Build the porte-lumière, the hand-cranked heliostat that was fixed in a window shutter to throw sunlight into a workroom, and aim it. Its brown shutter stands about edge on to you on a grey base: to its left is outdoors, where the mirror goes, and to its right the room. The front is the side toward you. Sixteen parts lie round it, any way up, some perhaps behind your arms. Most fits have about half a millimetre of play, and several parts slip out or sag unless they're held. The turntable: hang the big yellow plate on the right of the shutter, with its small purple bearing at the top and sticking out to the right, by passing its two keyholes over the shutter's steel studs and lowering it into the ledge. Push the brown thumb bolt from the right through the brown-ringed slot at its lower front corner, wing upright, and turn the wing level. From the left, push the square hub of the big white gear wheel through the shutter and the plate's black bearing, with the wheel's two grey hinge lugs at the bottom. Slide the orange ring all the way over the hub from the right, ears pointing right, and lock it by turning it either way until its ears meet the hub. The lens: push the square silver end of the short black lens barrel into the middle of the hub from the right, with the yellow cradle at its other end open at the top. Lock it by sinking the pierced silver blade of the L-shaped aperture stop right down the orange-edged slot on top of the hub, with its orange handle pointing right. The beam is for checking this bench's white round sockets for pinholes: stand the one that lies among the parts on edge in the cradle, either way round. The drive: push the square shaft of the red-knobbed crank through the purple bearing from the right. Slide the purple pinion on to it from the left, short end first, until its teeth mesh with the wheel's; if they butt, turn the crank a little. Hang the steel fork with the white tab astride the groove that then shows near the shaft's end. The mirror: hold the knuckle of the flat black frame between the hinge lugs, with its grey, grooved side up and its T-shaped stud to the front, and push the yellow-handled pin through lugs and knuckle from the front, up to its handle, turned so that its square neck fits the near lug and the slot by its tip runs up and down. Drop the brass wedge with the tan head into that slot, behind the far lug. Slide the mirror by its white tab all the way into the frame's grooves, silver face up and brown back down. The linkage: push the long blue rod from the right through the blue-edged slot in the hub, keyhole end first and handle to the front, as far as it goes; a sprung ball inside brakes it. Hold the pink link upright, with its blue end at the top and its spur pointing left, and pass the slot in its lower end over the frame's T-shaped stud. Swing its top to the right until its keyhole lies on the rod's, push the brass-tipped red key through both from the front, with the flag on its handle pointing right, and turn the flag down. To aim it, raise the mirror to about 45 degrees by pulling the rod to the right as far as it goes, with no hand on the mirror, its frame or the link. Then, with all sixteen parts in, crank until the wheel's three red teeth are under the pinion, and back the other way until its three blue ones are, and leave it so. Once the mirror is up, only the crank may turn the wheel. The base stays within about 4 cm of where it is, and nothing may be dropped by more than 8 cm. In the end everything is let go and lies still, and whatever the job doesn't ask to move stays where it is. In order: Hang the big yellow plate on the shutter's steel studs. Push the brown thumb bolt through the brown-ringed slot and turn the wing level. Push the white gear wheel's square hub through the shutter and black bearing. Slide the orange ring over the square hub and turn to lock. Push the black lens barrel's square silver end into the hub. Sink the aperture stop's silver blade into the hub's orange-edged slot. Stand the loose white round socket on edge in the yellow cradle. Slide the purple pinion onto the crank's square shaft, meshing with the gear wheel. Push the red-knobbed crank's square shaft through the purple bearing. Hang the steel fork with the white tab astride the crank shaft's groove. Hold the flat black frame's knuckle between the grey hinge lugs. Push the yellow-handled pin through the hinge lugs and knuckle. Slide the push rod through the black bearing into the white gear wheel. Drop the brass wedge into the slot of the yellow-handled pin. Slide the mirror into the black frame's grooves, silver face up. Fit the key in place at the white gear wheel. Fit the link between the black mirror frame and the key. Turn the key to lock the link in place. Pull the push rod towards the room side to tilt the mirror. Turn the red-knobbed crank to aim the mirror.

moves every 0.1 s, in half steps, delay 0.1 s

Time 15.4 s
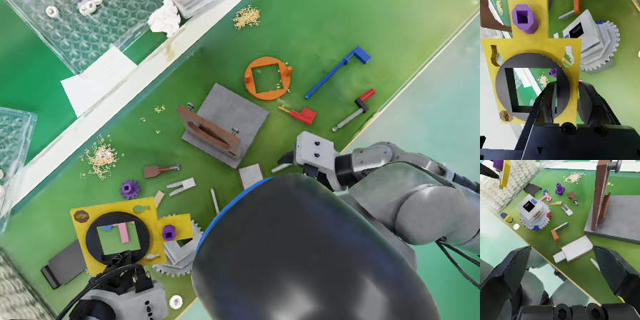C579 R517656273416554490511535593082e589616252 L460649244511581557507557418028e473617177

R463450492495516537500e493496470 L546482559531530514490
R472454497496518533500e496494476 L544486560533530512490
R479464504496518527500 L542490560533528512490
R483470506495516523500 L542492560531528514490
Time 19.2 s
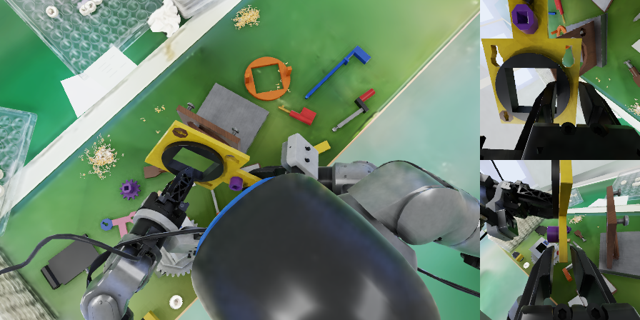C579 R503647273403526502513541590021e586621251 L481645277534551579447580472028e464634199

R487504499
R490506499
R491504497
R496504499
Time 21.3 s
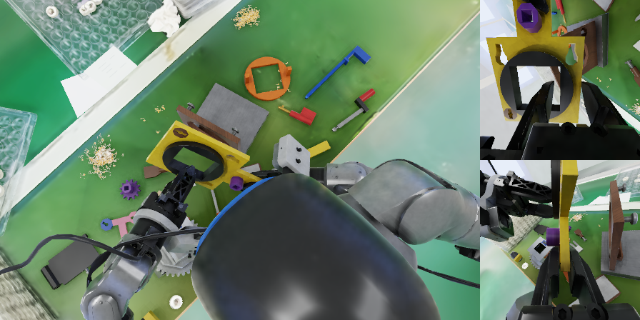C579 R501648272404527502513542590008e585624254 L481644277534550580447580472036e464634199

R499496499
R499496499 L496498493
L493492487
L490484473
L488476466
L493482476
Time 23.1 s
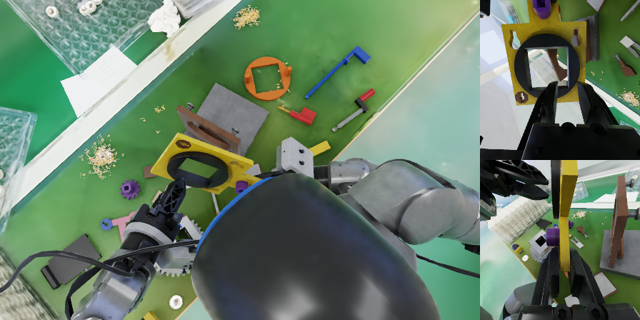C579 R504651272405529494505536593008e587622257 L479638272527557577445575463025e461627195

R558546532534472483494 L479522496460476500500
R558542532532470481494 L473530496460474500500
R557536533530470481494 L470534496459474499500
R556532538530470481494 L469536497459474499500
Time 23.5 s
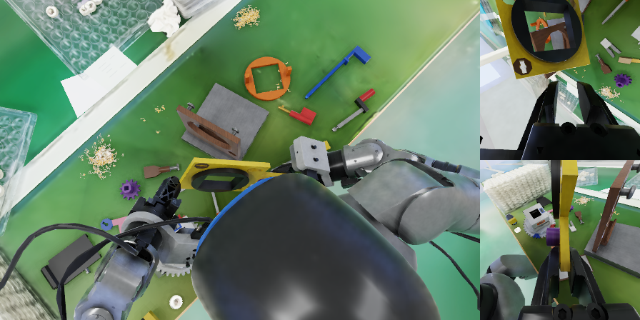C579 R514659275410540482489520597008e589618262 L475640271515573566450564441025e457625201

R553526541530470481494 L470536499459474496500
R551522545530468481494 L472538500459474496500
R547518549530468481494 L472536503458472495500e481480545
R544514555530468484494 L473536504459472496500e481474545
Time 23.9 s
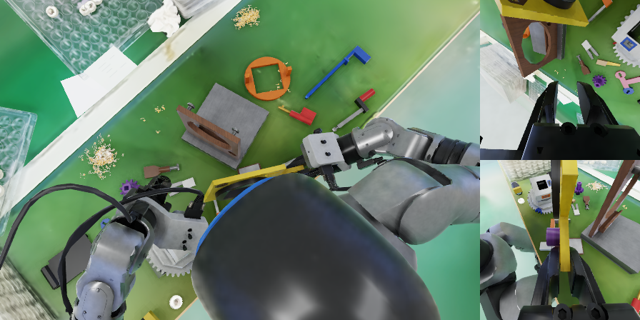C579 R523663278420552469469508595008e590614269 L471645272508587549461548422025e454624209

R540508559530470484494 L476540504459470493500
R537504562531470483494 L482542507460470492500
R530496566532472484494 L480540514462470496500
R525492569534472486494 L476540519463468500500e496482558
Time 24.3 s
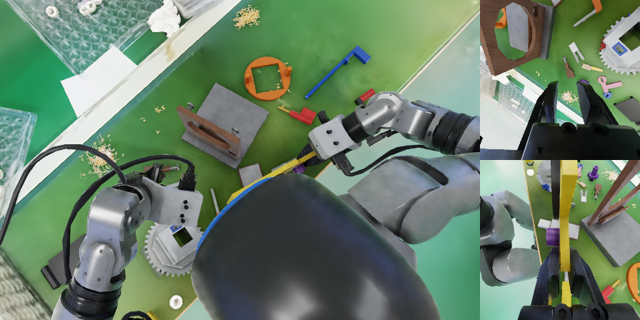C579 R529665285434564461448498585008e589611276 L468651273507596528477529407025e452622218

R518486573535472487494 L472546526466466503500e499480558
R512482579535472487494 L475554526469464503500
R506478576535476490494 L482566530473464502500
R502476575534480491494 L475568534479464507500
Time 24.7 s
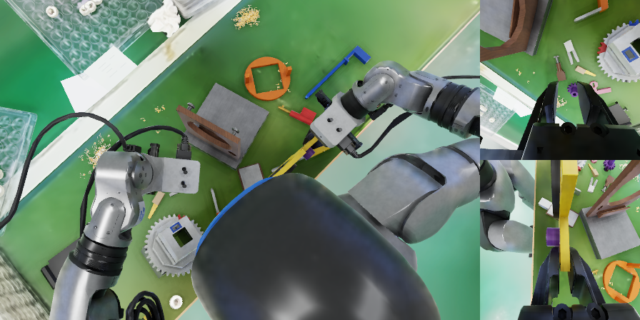C579 R532663293448575460430490571008e587608283 L466660277506599509495509401025e453620228

R499476564528486494494 L471554533486472511500e516492549
R494470569531484494494 L473552530492478511500e513490541
R488462575535480495494 L482558527494480509500
R481454582541478495494 L492554520497486506500
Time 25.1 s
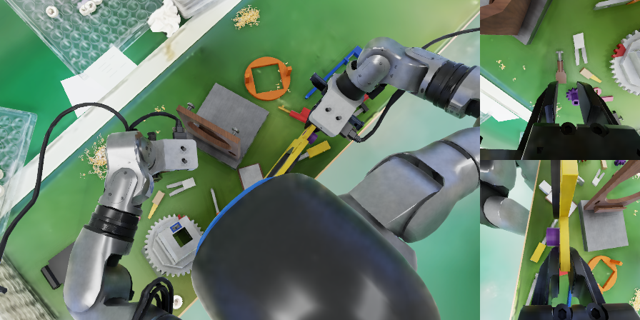C579 R533660300458583464419485557008e584606289 L464671282502600500512500401025e456621236

R478450579542478497494 L486542511500492506500
R475446577542478497494 L487520507501498507500
R471440575544480498494 L492504509503502506500
R467438571545480500494 L493494510503502506500
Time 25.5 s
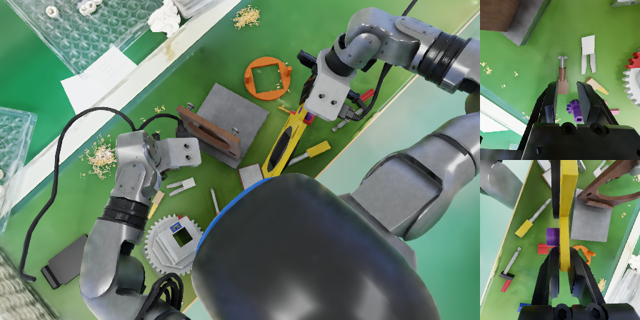C579 R529653310467591475410478537008e580601294 L463679283502600499517498401025e459624239

R467438565545482500494 L492494509e496484507
R465438558544482501494 L493494507e494482509
R467438554544482501494 L496492507
R465438550544480501494 L497494506
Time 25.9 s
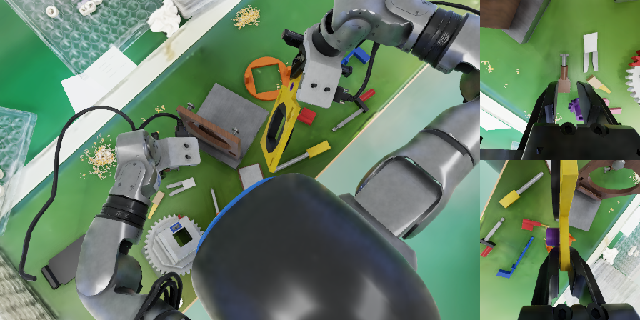C579 R524645318472596493405474516008e576596298 L463679284501600499517499401025e459623239

R464438546545480502494 L499494507
R465440541544482504494 L497496506
R465444539544482504494
R464448534542480505494
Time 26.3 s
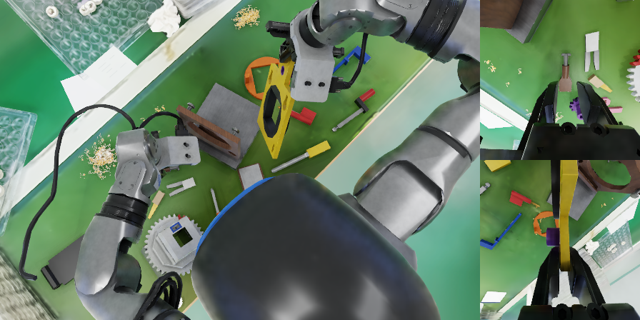C579 R519637322473596510404474494008e573592300 L462678284500600500516500401025e459622240

R465454530542480505494
R468464524541478504494
R463466520541476504494
R461474515540474505494
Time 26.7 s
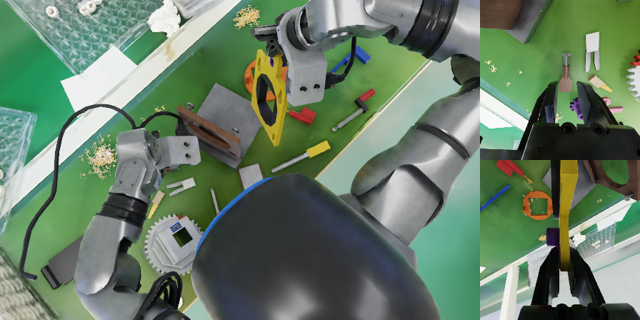C579 R513633324470592525407478471008e571591302 L462678284500600500516500401025e459622240

R462482513538474504494
R460490506535472504494
R458492500534470505494 Le497488503
R456498493533468507494 Le496488504
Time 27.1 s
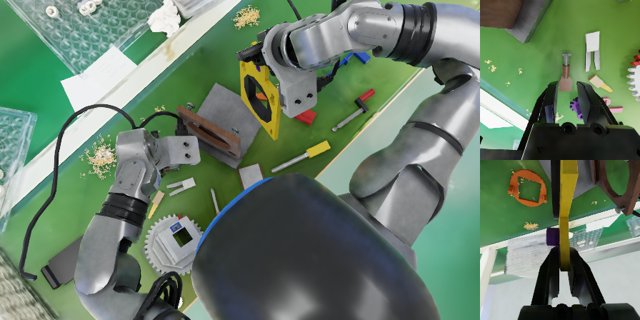C579 R507634321464587534416486448008e568596304 L462678285499600500516500401025e459622240

R452498489531468508494
R448496482531466511494 L501502496
R447496479528468511494
R465490493521480510494
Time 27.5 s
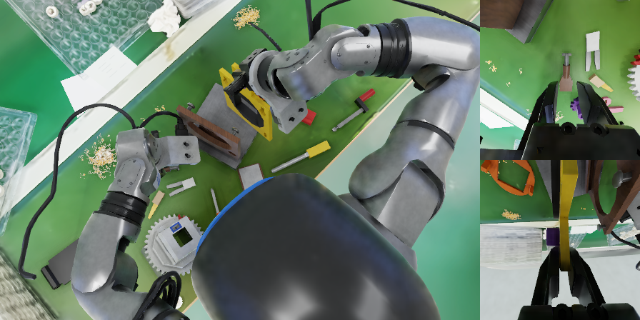C579 R499638315455582536432494427008e565603306 L462678284499600500516500401025e458621240

R467486496517486511494
R470486496516488513494
R466484492514486514494
R472482497513490513494
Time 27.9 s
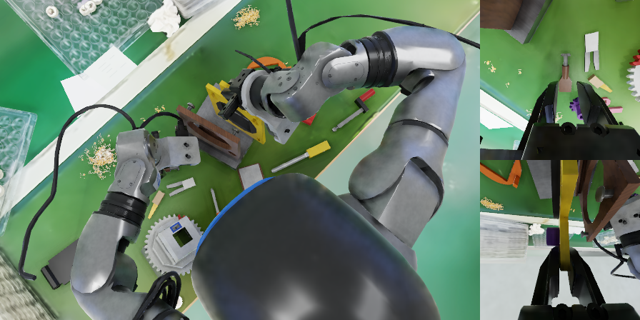C579 R495640309448578534443498418008e562607307 L463678284500600500516500401025e458621240

R477482506511496511494
R479480507509500511494
R479478507507502510494
R479478507507502510494
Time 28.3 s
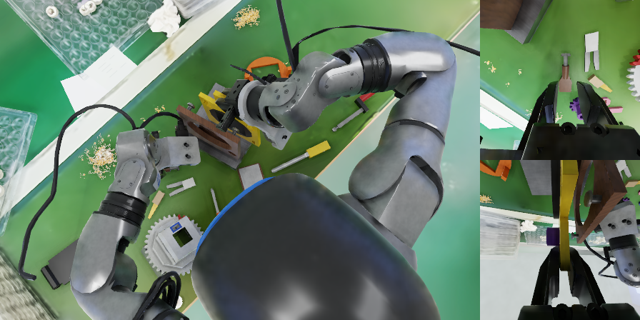C579 R493641306444576533449500414008e560609307 L463678284500600500516500401025e458620240

R480480509507502510494
R480480509507504510494
R482478510506504511494
R483478514504506510494
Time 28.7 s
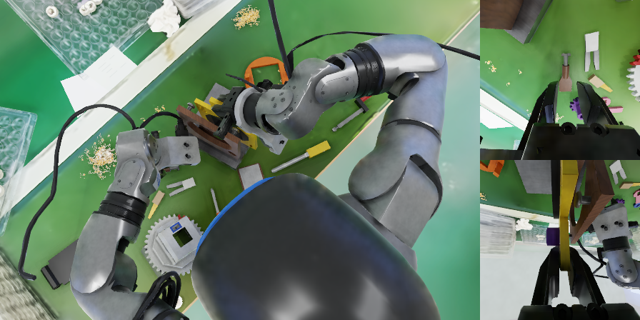C579 R491641304442575532452500412008e558611307 L462678284500600500516500401025e458620240

R487478519503508508494
R489478520503508508494
R489478520503508508494
R489478520503506508494
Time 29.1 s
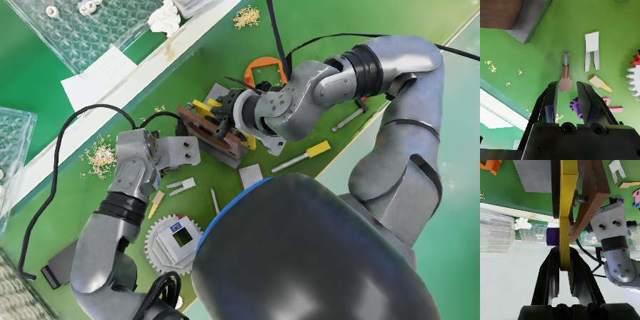C579 R491641303442575532452501412008e558611308 L462678284500600500516500401025e458620240

R489478520503506508494
R490482518501506507494
R492484511501504507494
R496490507
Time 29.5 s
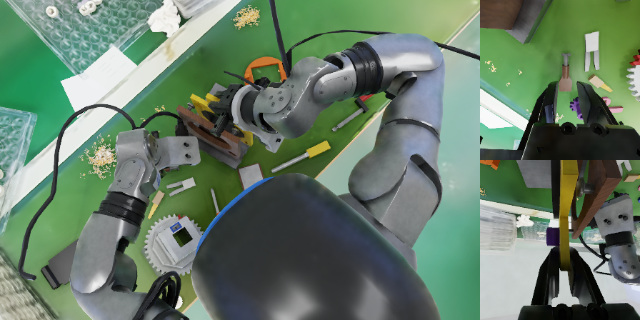C579 R490639305441573534450501413008e558611308 L462678284500600500516500401025e458620240

R497494503
hold
hold
hold
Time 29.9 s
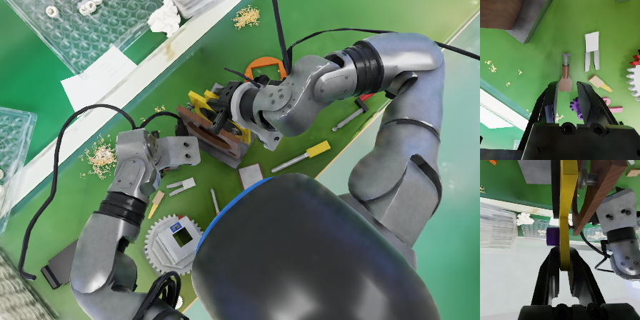C579 R489638306440572535450500414008e558611308 L462678284500600500516500401025e458620240

R497498500
R494496500501500504494
R494496500
R494494500500500506494
R496494499
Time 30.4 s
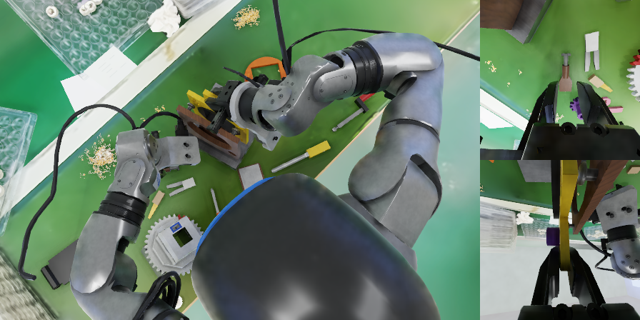C579 R489638306440572535450500414008e557611308 L462678284500600500516500401025e458620240

R497496500
hold
hold
hold
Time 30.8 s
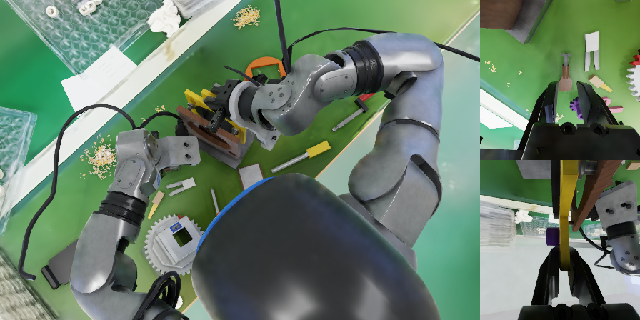C579 R488637306438571535450498414008e557611308 L462678284500600500516500401025e458620240

hold
R499500496
R499500493
R497500492
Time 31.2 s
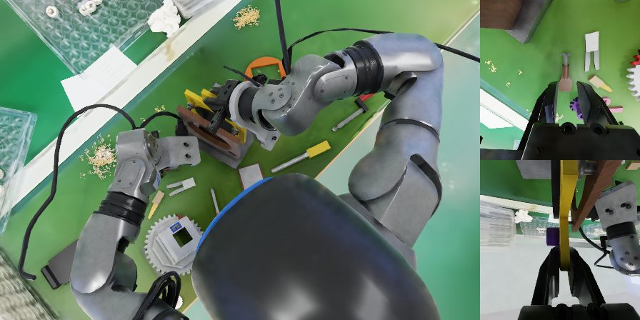C579 R488637306438570535450498414008e557611308 L462678284500600500516500401025e458620240

R497502492
R497504492
R498506490
R498506490
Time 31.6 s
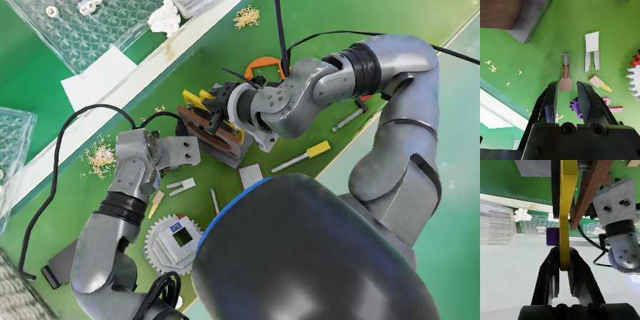C579 R488636305438570536449499414008e556612308 L462678284500600500516500401025e458620240

R497506489
R496506487
R494506483497496500494
R493504479
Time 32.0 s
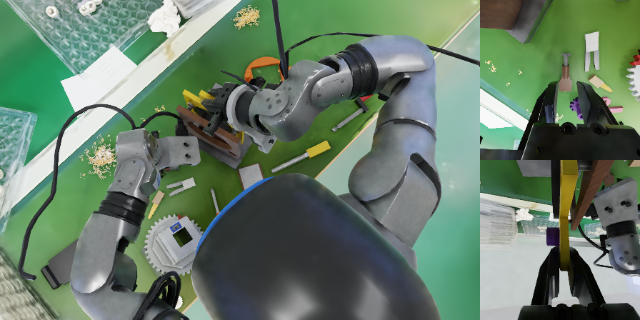C579 R487637305439570538448501414008e555612308 L462678284500600500516500401025e458620240

R488504475496494501494
R488504475494494500494
R500500500500500500494
R500500500
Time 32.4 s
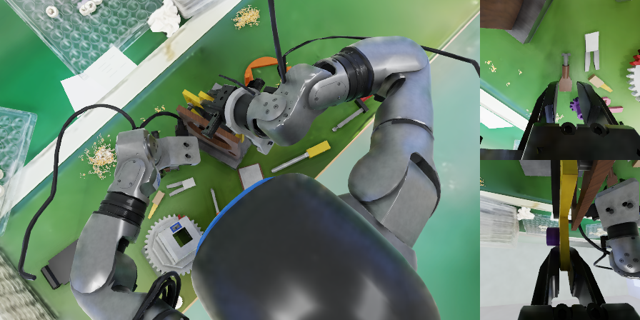C579 R487637305440569540448503415008e554613308 L462678284500600500516500401025e458620240

hold
R499500496
R497500494
R499500496497496500494
R497500497496494501494
R497500497493492501494
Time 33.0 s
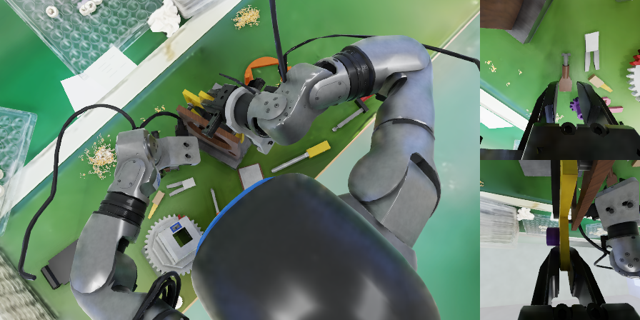C579 R487637305439569539448502415008e555612308 L462678284500600500516500401025e458620240

R499502499492494503494
R501502499493498501494
hold
R503502497
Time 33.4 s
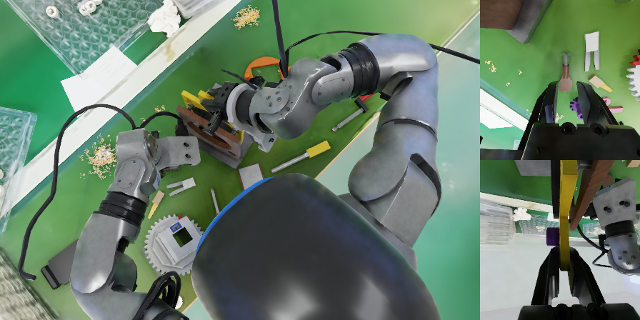C579 R487637305437569536450499413008e556612308 L462678284500600500516500401025e458620240

R504502496
R503502494
R503502494
R503504494
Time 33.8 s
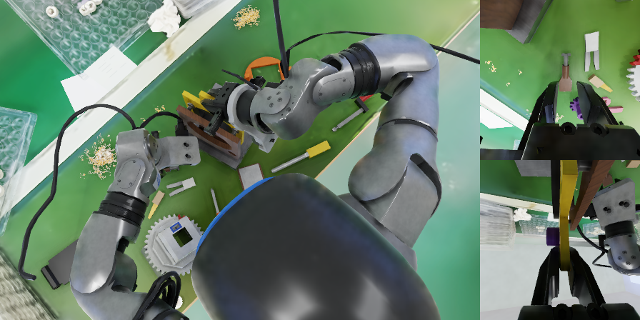C579 R487637305437569536450499414008e556612308 L462678284500600500516500401025e458620240

R503504494
R501504493
R499502493
R497502492
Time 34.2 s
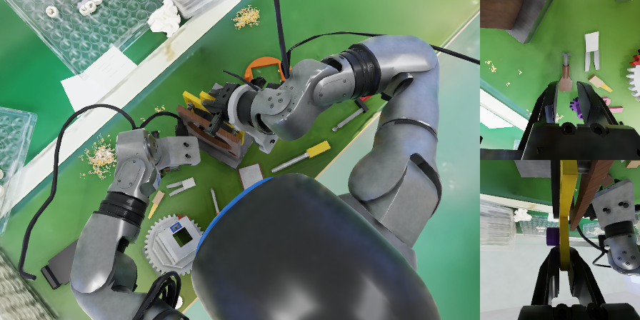C579 R488637305438570536449499414008e556612308 L462678284500600500516500401025e458620240

R496502490
R494502489
R494500486
R490500482
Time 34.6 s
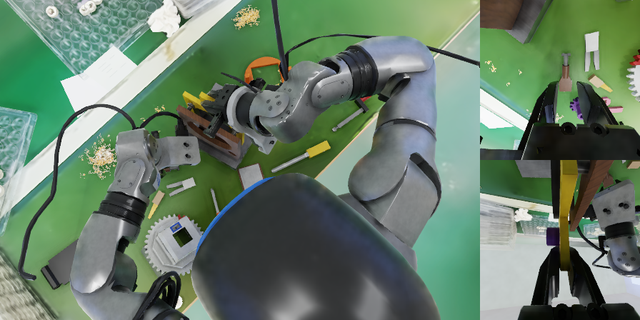C579 R487637305438570537449501414008e555613308 L462678284500600500516500401025e458620240

R488500477496496501494
R488500477494496503494
R500500500500500500494
hold
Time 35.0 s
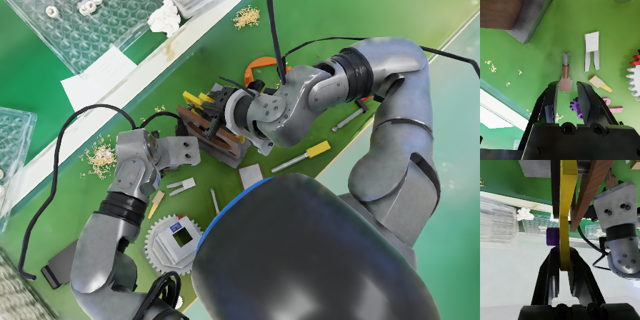C579 R487637305440570540448504415008e554613308 L462678284500600500516500401025e458620240

R499500496
R499502496
R497502494
R499502496
R500502497493498501494
R501502499492496503494
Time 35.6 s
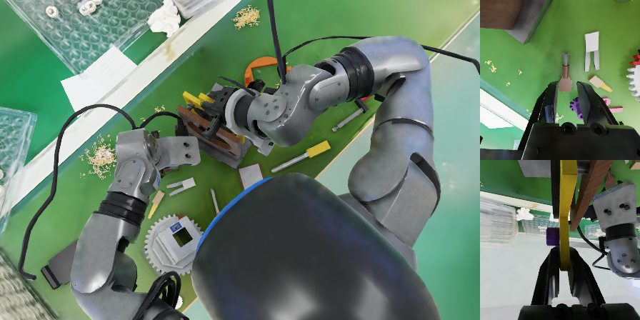C579 R487637304439570538449502414008e554613308 L462678284500600500516500401025e458620240

R503500503493498501494
R507500513500502500494
R507502510499500499494
R506502508
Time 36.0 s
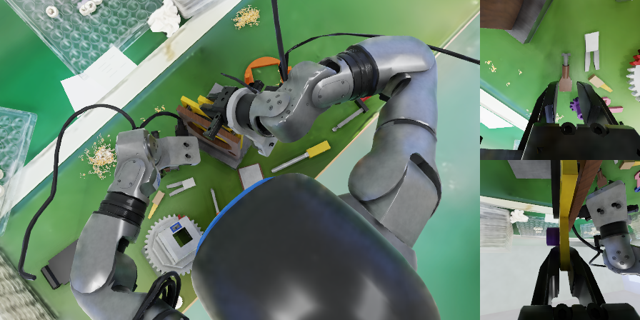C579 R487637303436570533451496413008e556612308 L462678284500600500516500401025e458620240

R506502506
R504502507
R504502507
R501502507
R501500507
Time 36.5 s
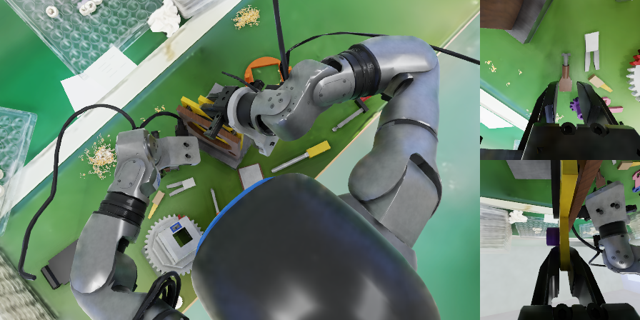C579 R487637303436570532451496413008e556612308 L462678284500600500516500401025e458620240

R503500508
R504500507
R506500506
R506500506
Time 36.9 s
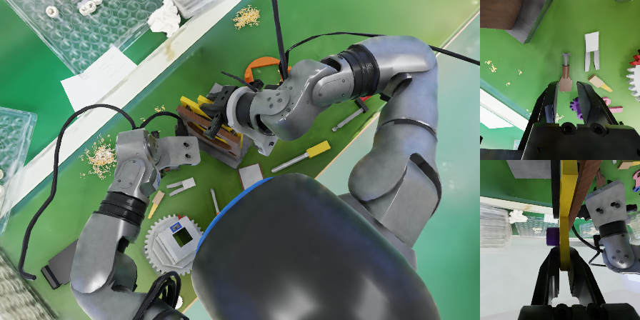C579 R487637303436570532451496413008e556612308 L462678284500600500516500401025e458620240

R507502504
R506502503
R501502501
R500500500500500500494
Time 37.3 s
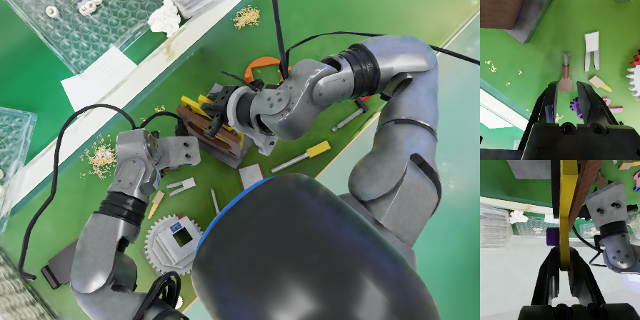C579 R487637303437570532451496413008e556612308 L462678284500600500516500401025e458620240

hold
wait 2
R500500500
R499500496
R497500494501502499494
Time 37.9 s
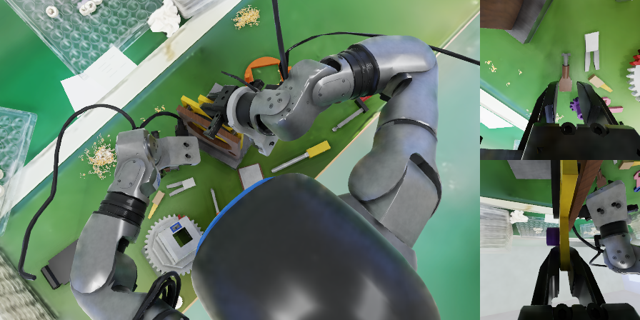C579 R487637303437570533451496413008e556612308 L462678284500600500516500401025e458620240

R496500493
R494500492
R496500490500500500494
R497500492
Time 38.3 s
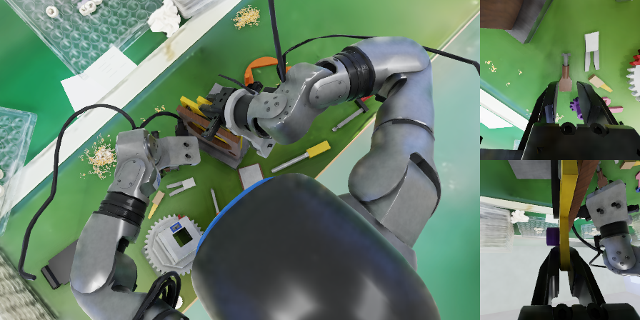C579 R486637303438570534450498413008e554613308 L462678284500600500516500401025e458620240

R499500496
R499500496
R499500496
R499500496
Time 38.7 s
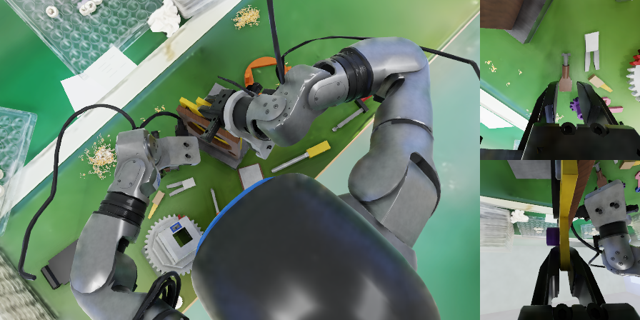C579 R486637302438570535450498414008e554613308 L462678284500600500516500401025e458620240

hold
hold
hold
R499502496
R499504496501498501494
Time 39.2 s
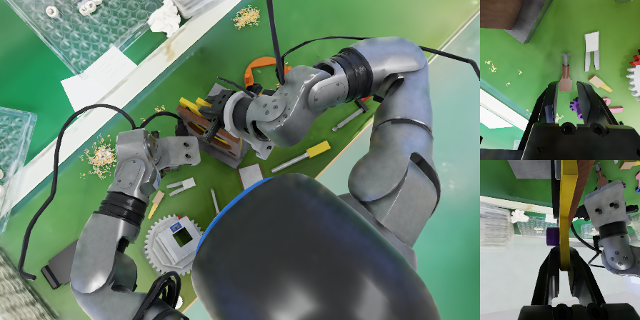C579 R486637302438570535450498414008e554613308 L462678284500600500516500401025e458620240

R499508496
R499510496
R500512497
R500514497
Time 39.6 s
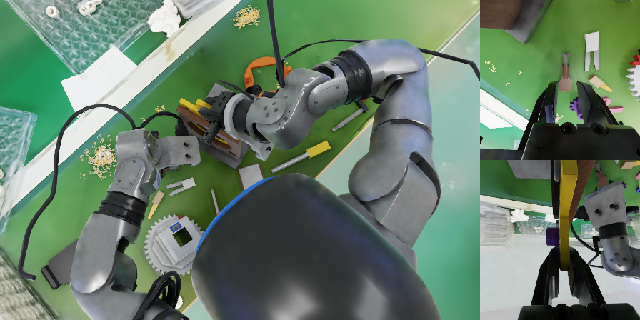C579 R486638302437569535450499414008e554614308 L462678284500600500516500401025e458620240

R500516497
R500516497e506498500
R501518499e507498499
R501518499
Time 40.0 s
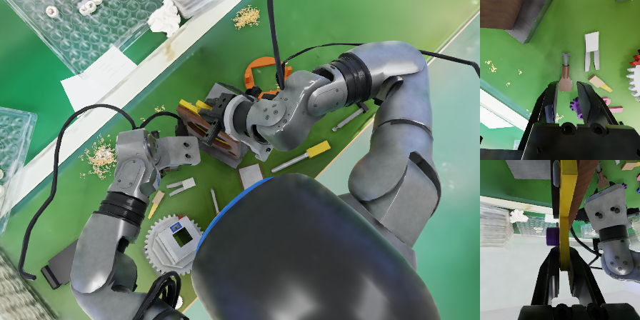C579 R486639302437569536450499413008e554615307 L462678284500600500516500401025e458620240

R500500500500500500494
R500500500
hold
hold
